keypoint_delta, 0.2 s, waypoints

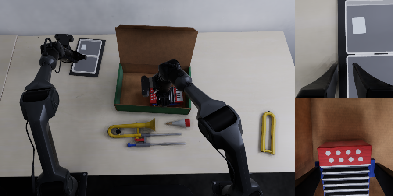R 47 864 382, -10 99 1, -5 -2 100, 91. L -366 890 588, 4 91 42, 100 0 -9, 25. Camera 911, -1 92 39, 100 1 0

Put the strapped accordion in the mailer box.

R501513500502498501504502492 L502473495504500498495499499
